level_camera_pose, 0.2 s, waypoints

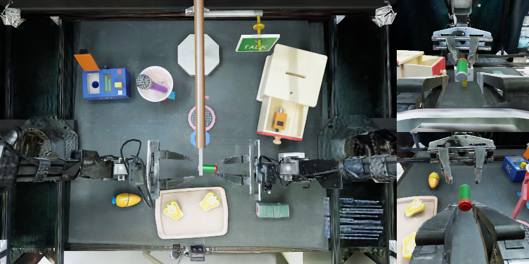R 52 704 -69, -98 18 0, -1 -1 100, 16. L -22 704 -68, 100 1 0, 0 1 -100, 37. Camera 861, 0 100 4, 100 0 0
R513676233402518500499499600016 L494676233600501500500501400037

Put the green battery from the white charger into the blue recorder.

R509675232400505499499500600009 L494676233600502500500500400038
